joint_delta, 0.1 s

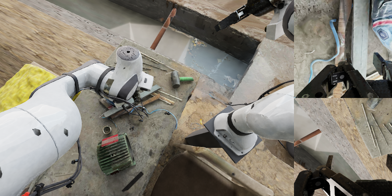R joints -5 -62 -5 -161 -2 126 -11, 346 -486 376, 44 -1 -90, 0 100 -1, 88. L joints -37 36 -18 -99 16 129 28, 402 -89 80, 0 6 -100, 100 -5 0, 42. Camera 153 -4 756, 28 -19 -94, -56 -83 0

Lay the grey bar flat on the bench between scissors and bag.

L497505504499507506494499
